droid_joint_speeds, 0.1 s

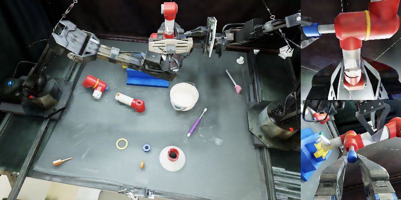R joints -60 14 36 107 78 147, 243 -89 206, -17 98 1, 33 5 94, 19. L joints 1 41 -23 88 98 74, 226 -23 272, 99 16 1, -16 99 0, 33. Camera -426 -59 777, 53 9 -84, 15 -99 -2

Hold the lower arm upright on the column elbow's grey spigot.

[-0.01, 0.01, 0.01, 0.00, 0.01, -0.01, 1.00, 0.00, 0.00, 0.00, 0.00, 0.00, 0.00, 1.00]
